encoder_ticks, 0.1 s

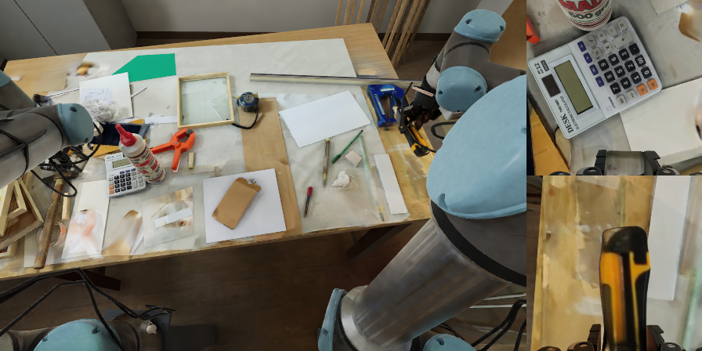R joints 68 -72 103 -121 -90 -36, 572 -399 112, 0 0 -100, -24 97 0, 41. L joints 100 -82 119 -127 -90 -70, 438 523 99, 0 0 -100, -99 15 0, 35. Camera 65 -13 766, 46 3 -89, 4 -100 -2
2816,1228,3225,667,1021,1637,41,3190,1110,3404,605,1025,1248,35

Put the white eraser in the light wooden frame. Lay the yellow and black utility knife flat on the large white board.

2825,1228,3211,682,1022,1651,2,3190,1109,3403,607,1025,1249,0
